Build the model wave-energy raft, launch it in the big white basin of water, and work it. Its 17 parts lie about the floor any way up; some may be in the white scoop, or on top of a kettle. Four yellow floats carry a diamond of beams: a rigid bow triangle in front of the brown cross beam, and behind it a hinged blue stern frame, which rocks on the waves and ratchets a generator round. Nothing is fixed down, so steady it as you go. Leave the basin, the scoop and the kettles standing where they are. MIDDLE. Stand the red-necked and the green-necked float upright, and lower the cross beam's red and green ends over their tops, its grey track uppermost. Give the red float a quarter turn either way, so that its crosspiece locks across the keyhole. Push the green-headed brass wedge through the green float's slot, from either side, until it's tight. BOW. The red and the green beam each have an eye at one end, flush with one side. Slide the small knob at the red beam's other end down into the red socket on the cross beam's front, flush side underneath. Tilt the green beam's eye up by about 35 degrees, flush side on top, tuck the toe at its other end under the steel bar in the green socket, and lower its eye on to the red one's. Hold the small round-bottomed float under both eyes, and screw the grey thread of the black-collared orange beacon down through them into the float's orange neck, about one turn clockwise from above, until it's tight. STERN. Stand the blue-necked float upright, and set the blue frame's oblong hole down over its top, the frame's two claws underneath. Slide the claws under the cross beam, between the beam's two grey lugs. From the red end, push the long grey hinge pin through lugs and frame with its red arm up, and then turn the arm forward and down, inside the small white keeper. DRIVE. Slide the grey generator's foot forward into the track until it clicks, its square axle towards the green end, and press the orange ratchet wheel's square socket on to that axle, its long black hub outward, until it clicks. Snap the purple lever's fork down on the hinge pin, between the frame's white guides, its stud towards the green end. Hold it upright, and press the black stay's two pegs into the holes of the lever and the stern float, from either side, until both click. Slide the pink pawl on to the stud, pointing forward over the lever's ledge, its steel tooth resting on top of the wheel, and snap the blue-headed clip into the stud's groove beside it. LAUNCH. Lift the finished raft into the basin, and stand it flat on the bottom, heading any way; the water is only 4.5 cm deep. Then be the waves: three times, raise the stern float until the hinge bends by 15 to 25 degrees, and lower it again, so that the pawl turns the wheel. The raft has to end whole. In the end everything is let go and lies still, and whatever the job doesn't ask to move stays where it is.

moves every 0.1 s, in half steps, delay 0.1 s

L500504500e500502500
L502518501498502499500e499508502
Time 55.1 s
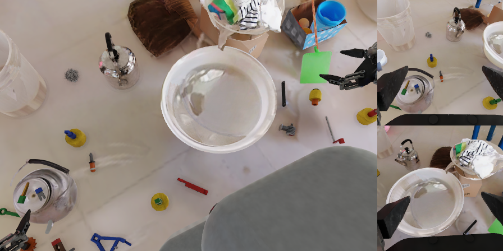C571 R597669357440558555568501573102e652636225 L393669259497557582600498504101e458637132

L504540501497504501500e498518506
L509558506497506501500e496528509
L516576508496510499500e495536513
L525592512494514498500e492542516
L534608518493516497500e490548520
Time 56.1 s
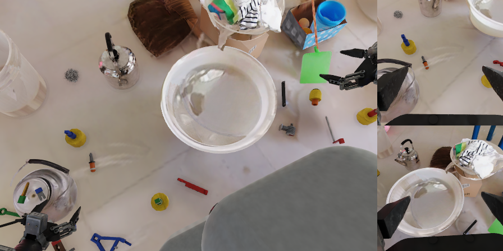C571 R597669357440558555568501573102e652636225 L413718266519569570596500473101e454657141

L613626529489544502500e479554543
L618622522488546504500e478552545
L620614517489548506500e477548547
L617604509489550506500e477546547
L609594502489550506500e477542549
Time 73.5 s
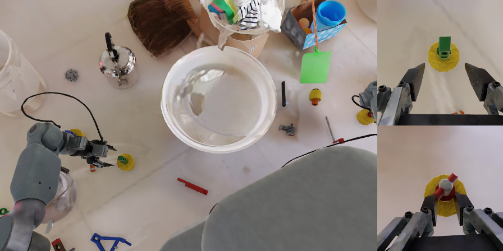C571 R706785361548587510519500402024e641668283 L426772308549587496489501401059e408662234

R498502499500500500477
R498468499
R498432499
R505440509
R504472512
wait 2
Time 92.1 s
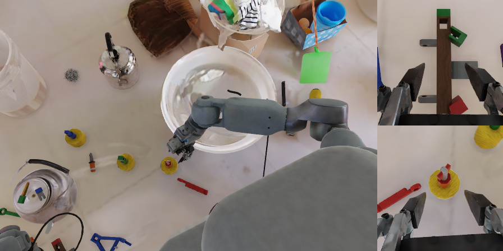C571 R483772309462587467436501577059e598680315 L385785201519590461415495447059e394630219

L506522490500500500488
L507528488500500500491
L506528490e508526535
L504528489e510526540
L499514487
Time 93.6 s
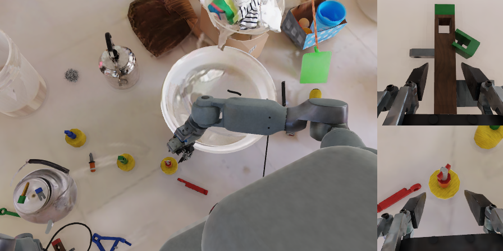C571 R483772309462587467436501577059e598680315 L389799194520590461416496446037e398643229

L497502501500500500463
L500500500500500500473
L500500500500502500473
L500502500500502500473
L500490500
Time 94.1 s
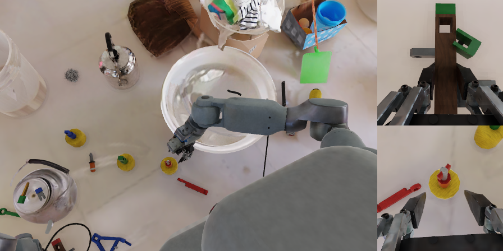C571 R483772309462587467436501577059e598680315 L389799194521590461416496447028e398643230

L502476501
L500468500e490464509
L501468498e491466512
L501468498
L502470501
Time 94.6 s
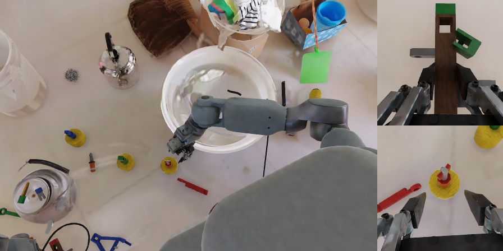C571 R483772309462587467436501577059e598680315 L389793195520590461415496447028e397638230

L501482498
L503492499
L501498496
L500498496
L500498496
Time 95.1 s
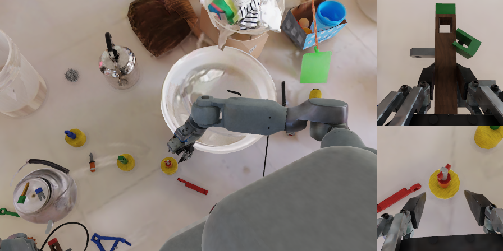C571 R483772309462587467436501577059e598680315 L389791195520590461415496447028e396635230

L500498496
L500498496
hold
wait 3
R501494503e500494506
R505484509502494501500e505476526
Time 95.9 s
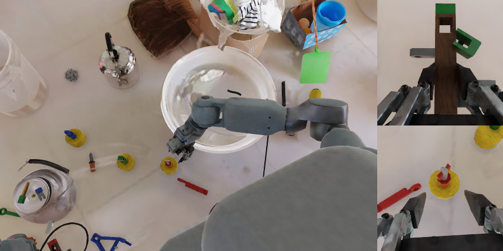C571 R484772308462587467436501577059e598678316 L389791195520590461415496447028e396634230

R514470520503490503500e510450547
R525458529505488504500e519426561
R543454534506490500500e528408567
R555450534506492500500e533394564
R568450535503496499500e538386556
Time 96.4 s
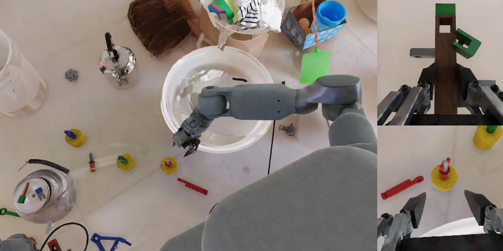C571 R491761314463586466431498572059e604661328 L389791195520590461415496447028e396634230

R574452535501500496500e539386543
R571456532500506496500e538396528
R561460526497508497500e537412516
R548470519496508499500e529432507
R529480514500506500500e520458504
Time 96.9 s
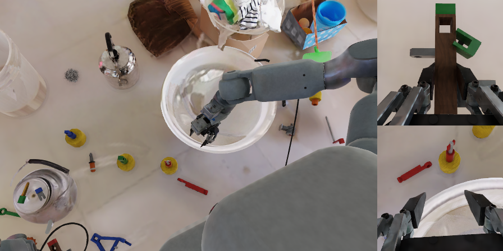C571 R507751321463587466435501576059e612639335 L389791195520590461415496447028e396634230

R513492505e509482499
R503496499
hold
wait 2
L523500530503504497490e501494513
L579494600507518488490e507480552
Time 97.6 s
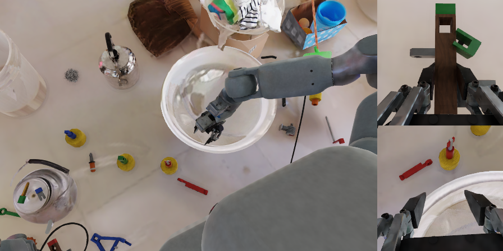C571 R509750322462587467436501576059e614635336 L389791195520590461415496447028e396633232

L646478675509536476490e520462598
L687448708512550468490e534440627
L683418679511556472490e543420626
L645410617505552481490e544420601
L590432557502534490490e532442562
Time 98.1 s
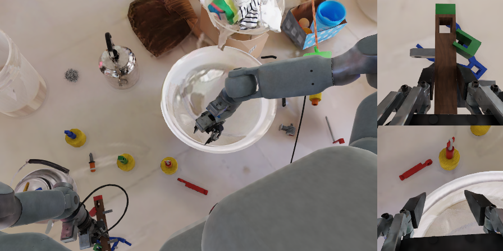C571 R509750322462587467436501576059e614635336 L428777236522588459403518486028e403622254

L538470519501514496490e514474525
L508494501
hold
hold
hold
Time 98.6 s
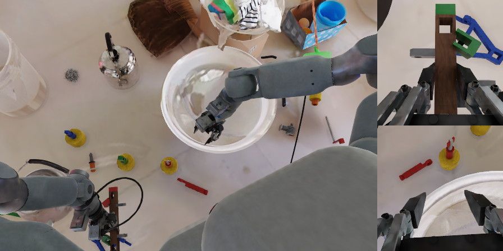C571 R509750322462587467436501576059e614635336 L432773238521588458402519492028e405617260

L510506513503500497490e500504500
L535516537511498487490e496514494
L566528573524494477490e491528484
L590532604535492466490e486540475
L609524627543492457490e485550468
L612506641547492452490e484556459
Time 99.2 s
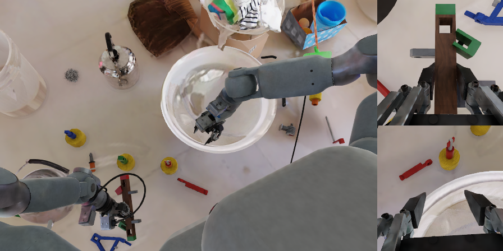C571 R509750322462587467436501576059e614635336 L451778258544588480410544496028e403623255

L607482645552494449490e484558453
L589458636555496448490e486558447
L566436616555500448490e487556441
L539426588554504455490e489552440
L515424560552506460490e491544441
